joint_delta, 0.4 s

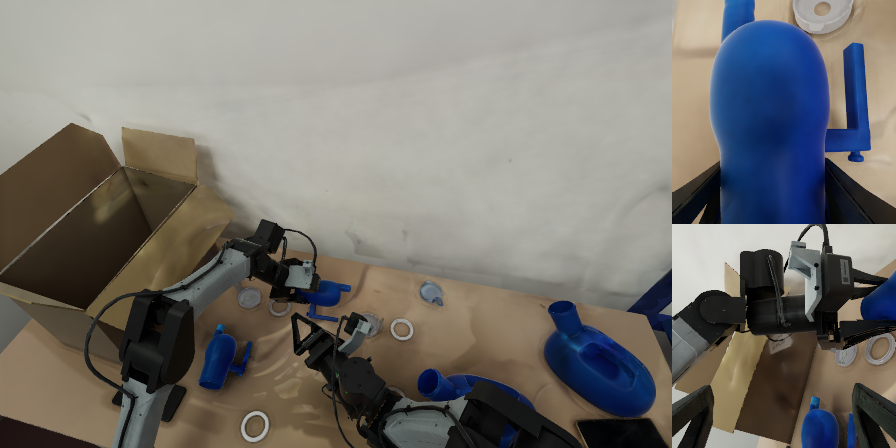R joints 53 95 32 62 19 65, 309 8 192, 83 56 -3, 21 -37 -91, 86. L joints -21 137 114 -46 33 78, 469 26 73, 8 -62 -78, -95 18 -25, 55. Camera -42 -52 864, 69 0 -73, 0 -100 0

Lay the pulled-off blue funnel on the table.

R501494499498507498501 L497530473512510517460
